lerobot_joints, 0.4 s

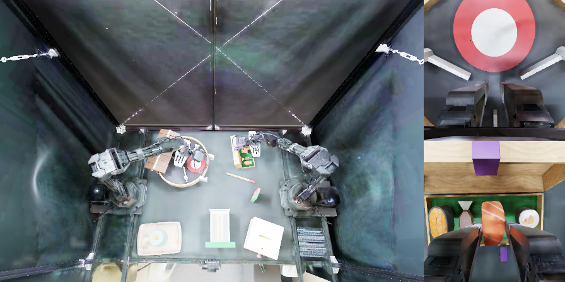R joints -52 7 30 19 41 -71, 272 -197 59, 5 29 -95, 99 8 8, 24. L joints 31 6 19 0 64 46, 187 161 114, 0 -1 -100, -96 27 0, 13. Camera -221 -1 1245, 42 1 -91, 1 -100 0
{"right_j1.pos": -52.4, "right_j2.pos": 6.8, "right_j3.pos": 30.3, "right_j4.pos": 19.4, "right_j5.pos": 40.5, "right_j6.pos": -70.7, "right_grip.pos": 39, "left_j1.pos": 31.1, "left_j2.pos": 6.3, "left_j3.pos": 19.1, "left_j4.pos": -0.2, "left_j5.pos": 63.9, "left_j6.pos": 45.9, "left_grip.pos": 20}

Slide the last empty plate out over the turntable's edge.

{"right_j1.pos": -52.5, "right_j2.pos": 8.6, "right_j3.pos": 30.9, "right_j4.pos": 20.4, "right_j5.pos": 38.6, "right_j6.pos": -72.1, "right_grip.pos": 28, "left_j1.pos": 31.0, "left_j2.pos": 6.4, "left_j3.pos": 19.3, "left_j4.pos": -0.2, "left_j5.pos": 63.5, "left_j6.pos": 45.8, "left_grip.pos": 19}
